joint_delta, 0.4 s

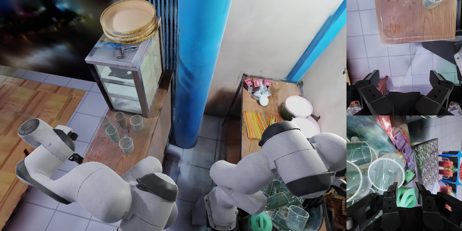R joints -43 -1 -33 -140 -35 105 14, -38 -586 210, -63 28 -72, -66 31 69, 30. L joints 45 -46 26 -153 19 110 27, 91 538 335, 2 2 -100, -26 -97 -2, 85. Camera -199 47 1207, 54 3 -84, 5 -100 0

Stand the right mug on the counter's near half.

R493523492490495534503501
